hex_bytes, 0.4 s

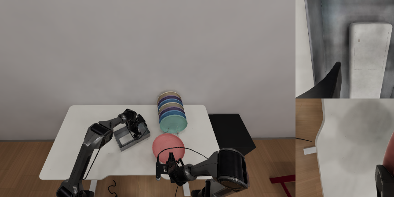R 123 865 257, 0 89 46, -1 -46 89, 4. L -101 945 501, 3 100 -2, 55 -3 -84, 91. Camera 1005, 0 75 66, 100 0 0

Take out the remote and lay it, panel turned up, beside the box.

800800800800800800FFF7E58088E97FB7ED7F52A1
